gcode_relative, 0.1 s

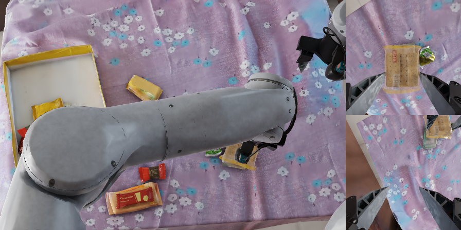R 294 -444 157, 0 0 -100, 71 71 0, 65. L 259 -262 67, 7 -15 -99, 71 70 -5, 69. Camera 100 2 825, 34 -17 -93, -44 -90 0

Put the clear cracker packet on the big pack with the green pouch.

T1 G91 G1 X0.0 Y0.0 Z0.0 A0.0 B0.0 C0.0 S65.3
T2 G91 G1 X-0.3 Y0.0 Z-0.6 A0.0 B0.0 C0.0 S64.8
